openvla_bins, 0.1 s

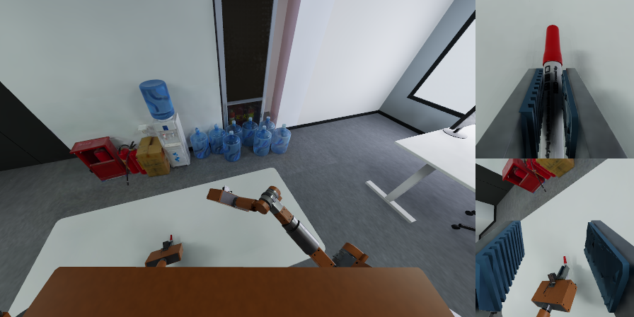R -108 178 706, -64 8 76, 71 42 56, 40. L -393 502 895, -20 2 98, 96 -21 20, 11. Base. Camera 1025, 0 -71 -70

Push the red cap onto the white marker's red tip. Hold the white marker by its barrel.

128 128 128 128 128 128 116 128 129 128 128 128 128 0 128 128 128
